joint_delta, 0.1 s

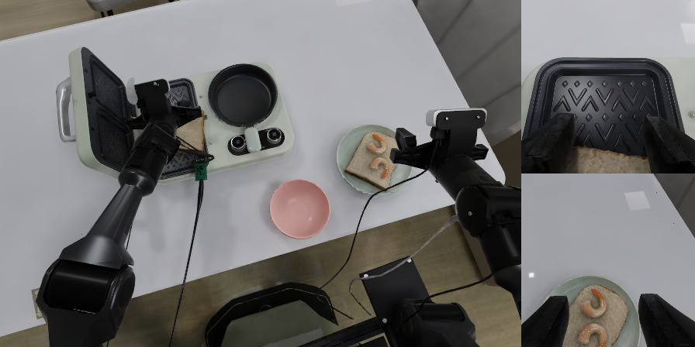R joints -13 63 -42 6 21 -6, 322 -361 197, 76 -16 -63, -20 -98 0, 49. L joints -22 129 -100 38 24 -51, 570 101 79, 74 -4 -67, -5 -100 0, 49. Camera 146 -15 763, 30 -7 -95, -25 -97 -1

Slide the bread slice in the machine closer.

R500500500500500500501 L484457599579488398501
